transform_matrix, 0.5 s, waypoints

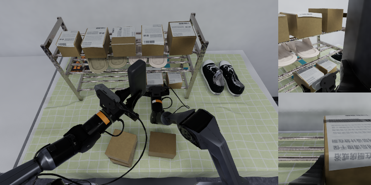R 521 -58 94, 100 1 -8, 2 -100 0, 90. L 293 33 336, 73 -68 0, -68 -73 1, 24. Camera -5 7 749, 58 3 -82, 0 -100 -3
right matrix: 0.082 0.015 0.997 0.521 0.006 -1.000 0.015 -0.058 0.997 0.004 -0.082 0.094; gripper: 0.090
left matrix: 0.008 -0.679 0.734 0.293 0.004 -0.734 -0.679 0.033 1.000 0.008 -0.004 0.336; gripper: 0.024

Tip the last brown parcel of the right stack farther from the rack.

right matrix: 0.285 0.021 0.958 0.451 0.011 -1.000 0.018 -0.060 0.958 0.005 -0.285 0.113; gripper: 0.091
left matrix: 0.014 -0.685 0.728 0.293 0.001 -0.728 -0.685 0.032 1.000 0.010 -0.009 0.335; gripper: 0.000
